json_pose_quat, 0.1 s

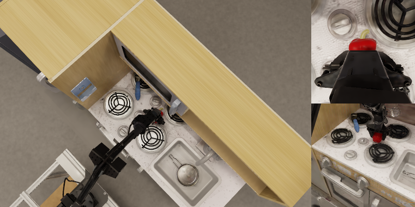R 430 40 92, 25 4 -97, 17 -99 0, 42. Camera 308 -80 1285, 13 13 -98, 70 -72 0
{"arm": {"position": [0.430, 0.040, 0.092], "rotation": [0.009, -0.988, -0.085, -0.127], "gripper": 0.042}}

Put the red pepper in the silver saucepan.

{"arm": {"rotation": [0.009, -0.988, -0.088, -0.128], "gripper": 0.000}}
